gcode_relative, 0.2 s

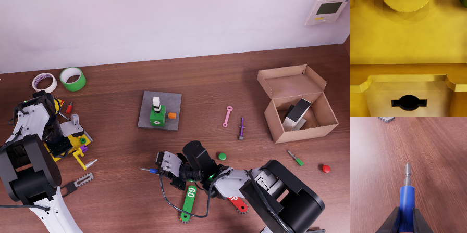R 256 44 54, 24 81 -54, 96 -29 -2, 13. L 383 399 25, -13 17 -98, -81 -59 1, 64. Camera -1 1 919, 47 -3 -88, -9 -100 -2

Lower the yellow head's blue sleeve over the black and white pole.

T1 G91 G1 X29.8 Y-13.0 Z1.2 A-2.7 B2.8 C0.9 S0.0
T2 G91 G1 X-1.1 Y-1.7 Z16.4 A0.0 B0.2 C0.0 S23.6
